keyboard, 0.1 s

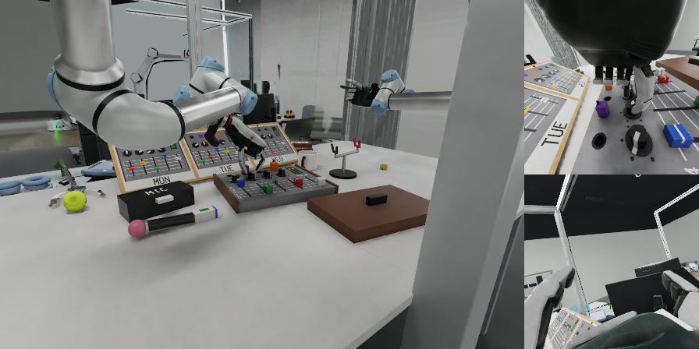R 475 3 1702, -92 -37 9, -2 27 96, 94, tips 37 78 213, 34 190 206, 11 102 144, -14 105 142, -31 108 141. L -44 321 1051, 0 100 0, 79 -1 61, 44, tips -31 93 213, -33 150 214, -14 98 148, 10 103 143, 26 109 141. Camera 398, 0 31 95, 100 0 0

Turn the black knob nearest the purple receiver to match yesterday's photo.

L> f3 z7
